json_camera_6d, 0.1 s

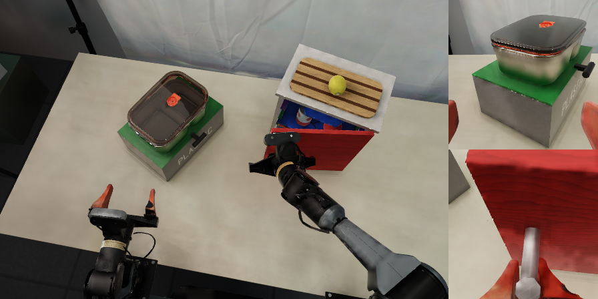R 139 17 865, -7 -29 96, 100 -9 4, 12. L -234 107 808, 11 -81 58, 99 13 0, 99. Camera 970, 0 -43 -90
{"right": {"position": [0.139, 0.017, 0.865], "rotation": [-0.073, -0.954, -0.290, 0.995, -0.089, 0.043], "gripper": 0.012}, "left": {"position": [-0.234, 0.107, 0.808], "rotation": [0.075, -0.575, -0.815, 0.991, 0.131, -0.001], "gripper": 0.099}}

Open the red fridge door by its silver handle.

{"right": {"position": [0.143, 0.032, 0.858], "rotation": [-0.074, -0.955, -0.289, 0.995, -0.091, 0.044], "gripper": 0.008}, "left": {"position": [-0.234, 0.107, 0.808], "rotation": [0.075, -0.575, -0.815, 0.991, 0.131, -0.001], "gripper": 0.099}}
